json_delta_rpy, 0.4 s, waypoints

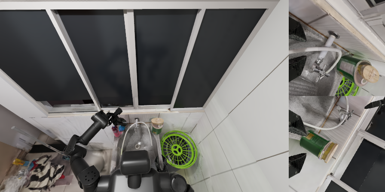R 215 -198 191, 99 5 -11, 10 -86 49, 39. L 530 110 225, 21 -57 -79, -88 -47 10, 32. Camera -56 -43 1318, 65 -3 -76, -4 -100 1

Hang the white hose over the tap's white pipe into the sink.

{"done": true}
